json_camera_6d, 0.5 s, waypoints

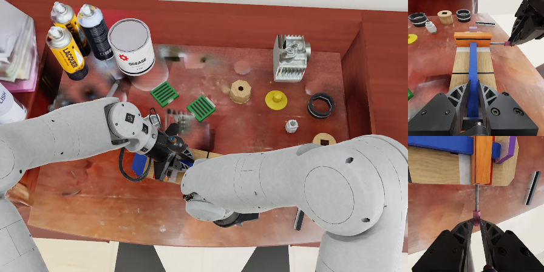R 73 207 922, 24 42 87, 95 8 -30, 13. L -27 76 971, 64 41 64, -21 90 -37, 18. Camera 972, 0 -38 -93
{"right": {"position": [0.073, 0.207, 0.922], "rotation": [0.202, -0.903, 0.380, 0.949, 0.084, -0.304], "gripper": 0.013}, "left": {"position": [-0.027, 0.076, 0.971], "rotation": [0.737, -0.107, -0.668, -0.207, 0.905, -0.373], "gripper": 0.018}}

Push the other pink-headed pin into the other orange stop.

{"right": {"position": [0.078, 0.186, 0.930], "rotation": [0.205, -0.903, 0.377, 0.948, 0.088, -0.305], "gripper": 0.000}, "left": {"position": [-0.028, 0.076, 0.971], "rotation": [0.738, -0.107, -0.666, -0.201, 0.908, -0.369], "gripper": 0.000}}
